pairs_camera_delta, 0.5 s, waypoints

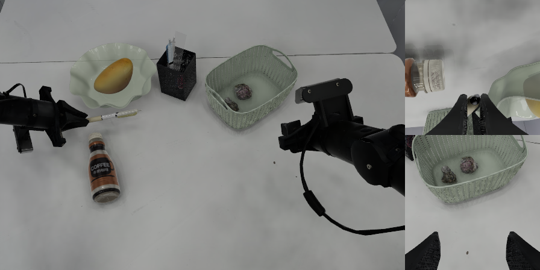R 183 -19 612, -20 -20 96, 96 -25 15, 54. L -277 -34 750, 61 8 79, -40 -83 38, 9. Camera 695, 0 -51 -86

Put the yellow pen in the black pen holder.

R: position x=+0 y=+0 z=+0 | L: position x=+36 y=-60 z=-57 rotation rx=+19.9 ry=-1.8 rz=+27.6 grip=-9
